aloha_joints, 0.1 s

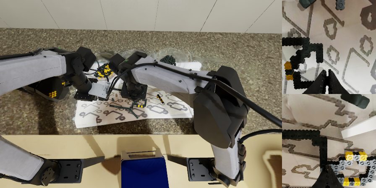R joints 47 129 102 -63 0 56, 293 7 27, 0 0 -100, -17 -99 0, 0. L joints -18 108 69 -56 8 81, 289 193 29, -12 -10 -99, -98 17 10, 5. Camera 72 -5 575, 40 -3 -91, -1 -100 3
[-0.312, 1.882, 1.212, -0.976, 0.133, 1.417, 0.06, 0.818, 2.260, 1.783, -1.095, -0.004, 0.984, 0.00]

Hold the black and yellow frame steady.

[-0.309, 1.873, 1.182, -0.884, 0.129, 1.419, 0.01, 0.823, 2.279, 1.775, -1.085, -0.006, 0.996, 0.00]
